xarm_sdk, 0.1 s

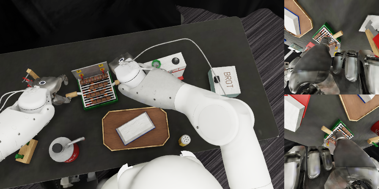R 553 99 125, 0 -1 -100, -98 -19 0, 50, tips -46 -72 202, -44 -133 202, -17 -80 100, 3 -81 93, 21 -87 83. L 512 313 126, 4 -17 -99, 98 20 1, 50, tips -39 74 200, -39 136 201, -12 80 100, 8 81 93, 26 87 83. Camera 179 44 1070, 30 -3 -95, -9 -100 0
right.set_servo_cartesian([553.4, 99.2, 124.5, 179.9, -0.3, -78.9])
right.set_gripper_position(449)
right.move_thumb(-46.1, -72.2, 202.0)
right.move_index(-43.7, -132.5, 202.3)
right.move_middle(-17.2, -80.1, 99.9)
right.move_ring(3.0, -81.3, 93.4)
right.move_little(21.3, -86.9, 82.8)
left.set_servo_cartesian([511.5, 312.6, 126.2, 179.6, 9.9, 101.3])
left.set_gripper_position(450)
left.move_thumb(-39.4, 74.1, 200.0)
left.move_index(-39.2, 136.0, 200.9)
left.move_middle(-12.5, 79.6, 100.2)
left.move_ring(7.5, 81.2, 93.4)
left.move_little(25.5, 87.1, 82.5)

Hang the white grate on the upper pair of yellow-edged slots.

right.set_servo_cartesian([558.4, 101.2, 97.4, 180.1, 0.2, -78.8])
right.set_gripper_position(356)
right.move_thumb(-44.1, -76.6, 201.2)
right.move_index(-41.6, -127.0, 201.7)
left.set_servo_cartesian([518.1, 307.5, 98.7, 179.6, 10.0, 101.3])
left.set_gripper_position(353)
left.move_thumb(-37.3, 78.6, 199.0)
left.move_index(-37.0, 130.1, 200.2)
